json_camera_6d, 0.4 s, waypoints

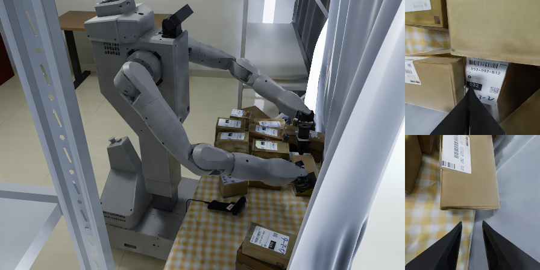R 506 239 1612, 47 30 83, 86 -36 -35, 37. L 526 96 1818, -2 93 36, 9 -36 93, 0. Base. Camera 1225, 0 -83 -56
{"right": {"position": [0.506, 0.239, 1.612], "rotation": [-0.196, -0.881, 0.431, 0.862, -0.364, -0.352], "gripper": 0.037}, "left": {"position": [0.526, 0.096, 1.818], "rotation": [-0.996, -0.054, 0.073, 0.087, -0.359, 0.929], "gripper": 0.000}, "base": [0.000, 0.000, 0.000]}

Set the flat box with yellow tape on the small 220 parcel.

{"right": {"position": [0.509, 0.226, 1.629], "rotation": [-0.220, -0.882, 0.417, 0.855, -0.380, -0.352], "gripper": 0.037}, "left": {"position": [0.527, 0.106, 1.801], "rotation": [-0.997, -0.050, 0.065, 0.078, -0.333, 0.940], "gripper": 0.000}, "base": [0.000, 0.000, 0.000]}
